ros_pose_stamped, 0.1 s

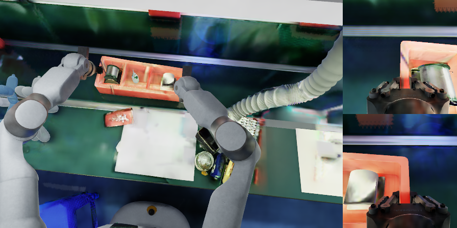R 764 -126 57, 54 1 -84, 2 -100 0, 20. L 789 327 63, 48 1 -88, 2 -100 0, 20. Camera 164 -123 1120, 37 4 -93, 11 -99 0
right_pose: {position: {x: 0.7641, y: -0.1265, z: 0.0573}, orientation: {x: -0.960, y: -0.010, z: -0.281, w: 0.005}}
right_gripper: {position: 0.0199}
left_pose: {position: {x: 0.7890, y: 0.3273, z: 0.0628}, orientation: {x: -0.969, y: -0.007, z: -0.247, w: 0.004}}
left_gripper: {position: 0.0203}

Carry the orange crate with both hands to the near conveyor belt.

right_pose: {position: {x: 0.7645, y: -0.1290, z: 0.0556}, orientation: {x: -0.959, y: -0.011, z: -0.282, w: 0.001}}
right_gripper: {position: 0.0335}
left_pose: {position: {x: 0.7856, y: 0.3273, z: 0.0590}, orientation: {x: -0.970, y: -0.009, z: -0.242, w: 0.004}}
left_gripper: {position: 0.0345}
